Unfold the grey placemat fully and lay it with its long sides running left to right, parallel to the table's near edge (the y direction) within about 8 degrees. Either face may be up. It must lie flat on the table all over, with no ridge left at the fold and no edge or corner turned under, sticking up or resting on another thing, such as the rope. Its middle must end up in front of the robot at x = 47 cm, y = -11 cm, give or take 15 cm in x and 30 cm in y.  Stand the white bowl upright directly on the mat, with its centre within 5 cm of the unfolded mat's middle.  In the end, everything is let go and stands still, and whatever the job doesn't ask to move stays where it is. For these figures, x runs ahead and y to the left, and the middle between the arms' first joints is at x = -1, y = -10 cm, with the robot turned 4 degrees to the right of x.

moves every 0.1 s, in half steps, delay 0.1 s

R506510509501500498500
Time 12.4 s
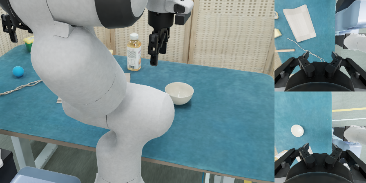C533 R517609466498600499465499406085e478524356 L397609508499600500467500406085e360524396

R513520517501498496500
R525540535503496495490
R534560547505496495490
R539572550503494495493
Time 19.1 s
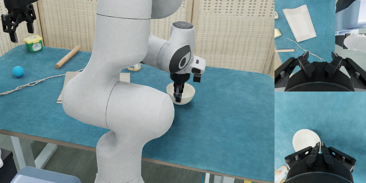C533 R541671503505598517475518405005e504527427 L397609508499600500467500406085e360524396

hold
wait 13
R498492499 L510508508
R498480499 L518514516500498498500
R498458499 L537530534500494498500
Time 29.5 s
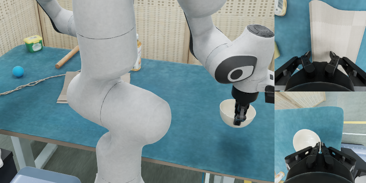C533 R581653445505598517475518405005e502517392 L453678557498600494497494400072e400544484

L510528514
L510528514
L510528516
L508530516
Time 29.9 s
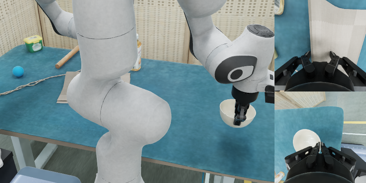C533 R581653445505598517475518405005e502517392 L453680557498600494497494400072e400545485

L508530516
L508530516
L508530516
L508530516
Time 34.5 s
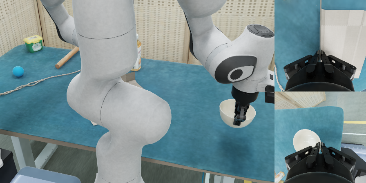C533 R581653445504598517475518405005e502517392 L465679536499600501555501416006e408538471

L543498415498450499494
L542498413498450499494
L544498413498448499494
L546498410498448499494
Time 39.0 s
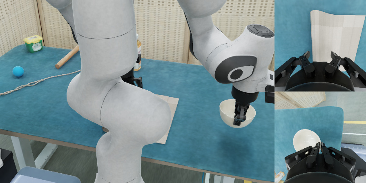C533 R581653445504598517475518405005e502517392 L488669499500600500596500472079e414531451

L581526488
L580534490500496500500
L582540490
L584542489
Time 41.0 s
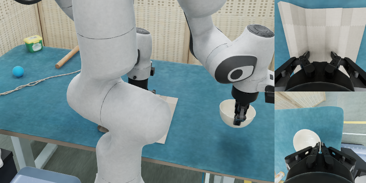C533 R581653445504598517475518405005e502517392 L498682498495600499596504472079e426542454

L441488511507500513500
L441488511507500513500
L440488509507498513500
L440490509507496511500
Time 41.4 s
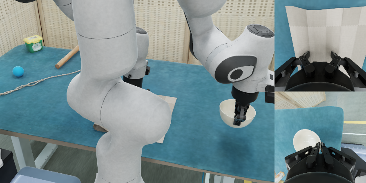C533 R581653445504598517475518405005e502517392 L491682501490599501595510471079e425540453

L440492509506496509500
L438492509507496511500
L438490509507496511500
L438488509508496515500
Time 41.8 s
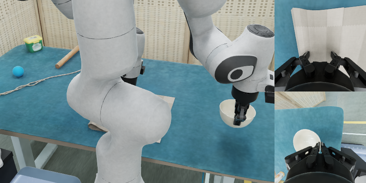C533 R581653445504598517475518405005e502517392 L484681503485599503594515470079e423539452

L438486509508496516500
L440486509509496518500
L440486509509494518500
L442488508510494516500
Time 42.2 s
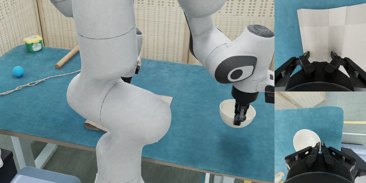C533 R581653445504598517475518405005e502517392 L476680505477597505592524470079e422538451

L442488508510496514500
L442490508509496512500
L444488508507496511500
L444486508506496509500
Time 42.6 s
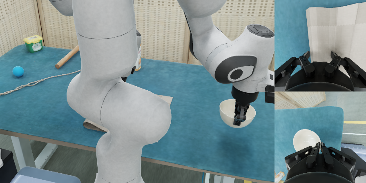C533 R581653445504598517475518405005e502517392 L469679507469595507590531471079e422537451

L444486508506496507500
L444484508507496504500
L444482506507496502500
L444482506504496501500
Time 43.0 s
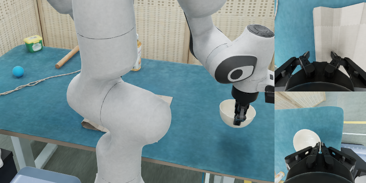C533 R581653445504598517475518405005e502517392 L462678509466594508589535472079e420535450

L446482505
L446484505
L446486507
L446490507
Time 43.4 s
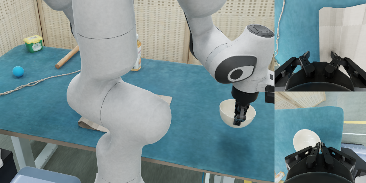C533 R581653445504598517475518405005e502517392 L455676511464593508589537473079e417533450

L447492509
L447494511505502495500
L448494513503502495500
L446484514503502495500
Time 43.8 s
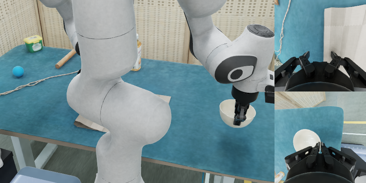C533 R581653445504598517475518405005e502517392 L448674513463592508589538474079e413531450

L444476514502502493500
L457452509502502493500
L472432503502502491500
L485444498502502493500
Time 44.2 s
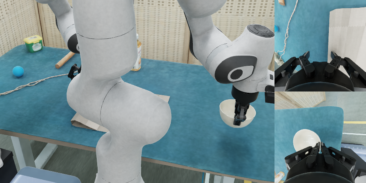C533 R581653445504598517475518405005e502517392 L441671515463592508589538474079e408528450

L490460492
L489482490
L488496493
L488502495
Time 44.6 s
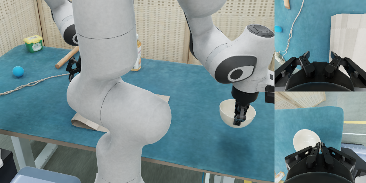C533 R581653445504598517475518405005e502517392 L441664515465593509590536474079e402524449

L491502496
L493500498
hold
hold
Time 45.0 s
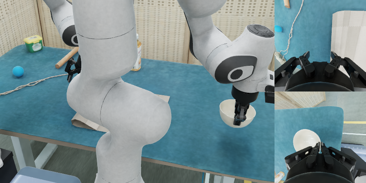C533 R581653445504598517475518405005e502517392 L440665515464593509589537473079e402524449

hold
hold
hold
L502504501
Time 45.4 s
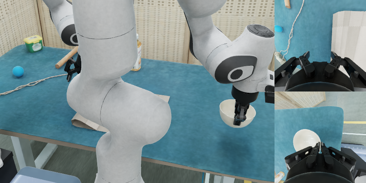C533 R581653445504598517475518405005e502517392 L439664515465593509589536473079e401524448

hold
hold
hold
hold
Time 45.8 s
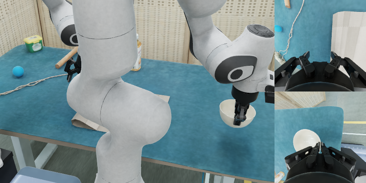C533 R581653445504598517475518405005e502517392 L440665515465593510590536474079e401524448

L523508494
L546514486502498500500
L573524478
L590536473
L600544473
L599558475
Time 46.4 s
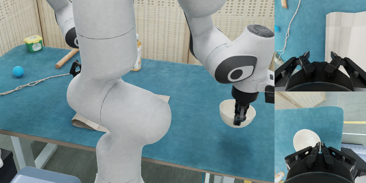C533 R581653445504598517475518405005e502517392 L447666511467594511590535475079e404525448

L594570481
L579566486497496505500
L547558499
L520548505
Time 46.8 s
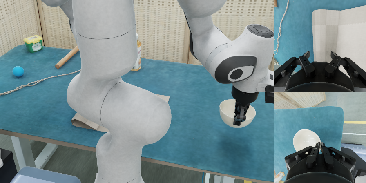C533 R581653445504598517475518405005e502517392 L458673508466594511590535475079e413530448

L493532512
L477520514
L465512515
L458508515
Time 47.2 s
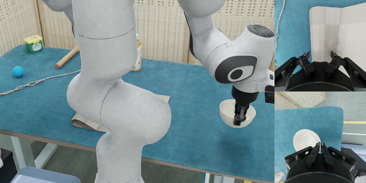C533 R581653445504598517475518405005e502517392 L457677509465593511590537476079e417533450

L453506512
L451502510
L449496509
L449492509498506499500
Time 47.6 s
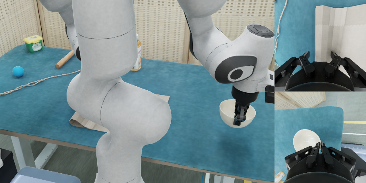C533 R581653445504598517475518405005e502517392 L450679512464593510590537478079e416532451

L451488508496506499500
L450486506496506499500
L452486506496504499500
L452486506496504499500
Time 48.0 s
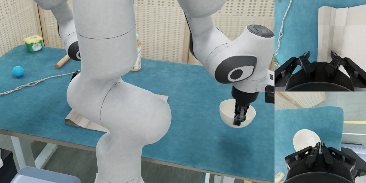C533 R581653445504598517475518405005e502517392 L443678514464593510590537478079e413531452

L452486508496506499500
L452486508496506499500
L451486508497506497500
L451488508497506497500
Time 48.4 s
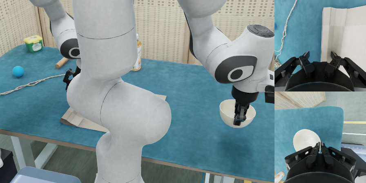C533 R581653445504598517475518405005e502517392 L436677516464593510590537478079e409529452

L451488508496504499500
L451488508496504499500
L453488510496506499500
L453488510498506499500
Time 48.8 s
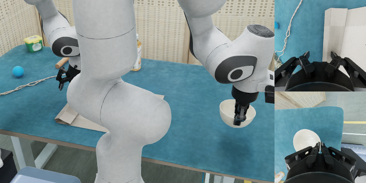C533 R581653445504598517475518405005e502517392 L429676517465593510590537478079e405527453

L449484511498506499500
L445480510496504499500
L454440507496504499500
L466400504496504499500
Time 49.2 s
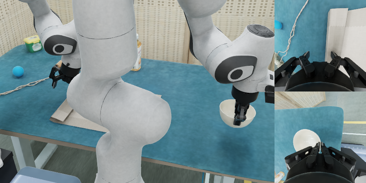C533 R581653445504598517475518405005e502517392 L421674520465593511590537478079e400525452

L471362499494504493500
L471338493492504485500
L449340486488504470500
L425352480484506459500
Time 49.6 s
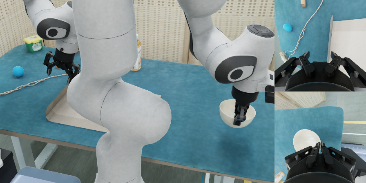C533 R581653445504598517475518405005e502517392 L418658522467594511591534478079e384519447

L409370475482506451500
L406382470481506449500
L431408464483506457500
L458430463485506465500
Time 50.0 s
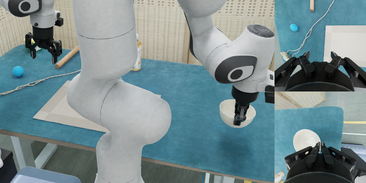C533 R581653445504598517475518405005e502517392 L404639524487599506596514477079e356518435

L485458467488508476500
L501480473491508488500
L505494478490506494500
L504500483491506498500
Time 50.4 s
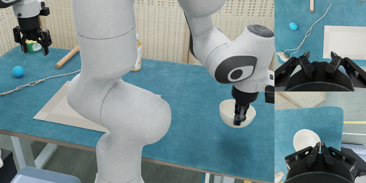C533 R581653445504598517475518405005e502517392 L400632521500600504597501476079e341521427

L502500485492504500500
L501498487492504500500
L502498491494504500500
L501496496
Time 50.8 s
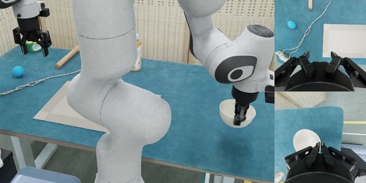C533 R581653445504598517475518405005e502517392 L401632519500600502597500475079e341521427

L500494500
L501494504
L499494504
L499496504
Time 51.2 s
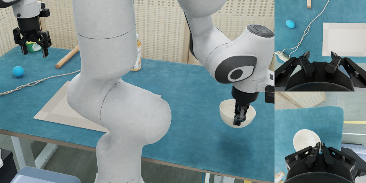C533 R581653445504598517475518405005e502517392 L401632519501600500596499474079e341521427

hold
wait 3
R489500505
R478502510
R450502521
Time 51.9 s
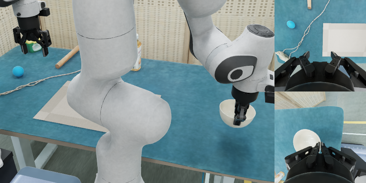C533 R581653445504598517475518405005e502517391 L401632519501600500596500474079e341521427

R425504529
R422502528
R417500531
R415500532503504495495
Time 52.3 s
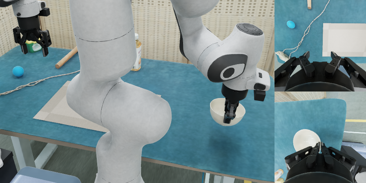C533 R572654449502599516476516404005e500516390 L401632519501600500596500474079e341521427

R417500531503504495495
R411500532503504495495
R409500533503504495495
R413500532502504493495
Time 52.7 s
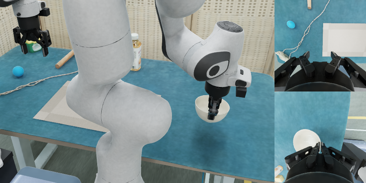C533 R560654454502599516476516404005e496516387 L401632519501600500596500474079e341521427

R411500532502504493495
R409502533503504495495
R415502532503504495495
R415502532503504495495
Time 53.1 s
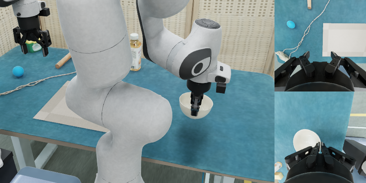C533 R547654459502599516477516404005e492516385 L401632519501600500596500474079e341521427

R413502532503504495495
R417502531503506495495
R413502532505506495495
R411502532505506495495
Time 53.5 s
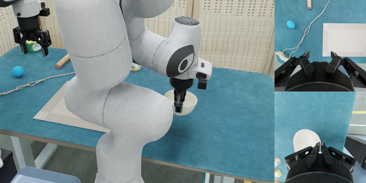C533 R535655465502599515477515404005e489516384 L401632519500600500596500474079e341521427

R415502532505506497495
R413504532505506497495
R413504532505506497495
R417504531503506497495
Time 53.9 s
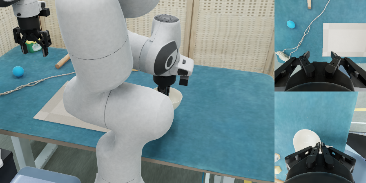C533 R522655470503599515477516404005e486516384 L401632519500600500596500474079e341521427

R415504532504506499495
R414506534504506499495
R418506535504506499495
R415506540504506499495
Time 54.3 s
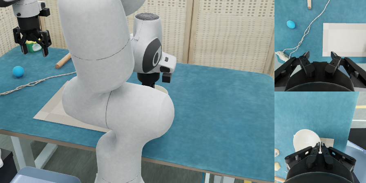C533 R509655474504599515478516404005e484516385 L401632519500600500596500474079e341521427

R412508545504506501495
R414510544504506501495
R411512547502506501495
R407514548503504503495
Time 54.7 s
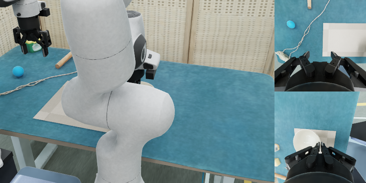C533 R497654478505599516477517404005e482516386 L401632519500600500596500474079e341521427

R411516547
R409516548
R405518549
R409518548
